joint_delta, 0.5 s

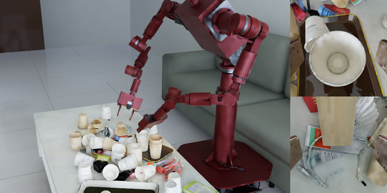R joints -25 65 25 -82 17 49 -18, 405 -220 104, 44 19 -88, 89 -24 39, 74. L joints 33 94 -48 -67 -37 46 42, 372 57 138, 23 -66 -72, -94 -34 1, 73. Camera 964 1673 955, -33 -88 -34, -94 35 0

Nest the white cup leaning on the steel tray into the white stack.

R499501500500502498500501 L502488509480502507483501
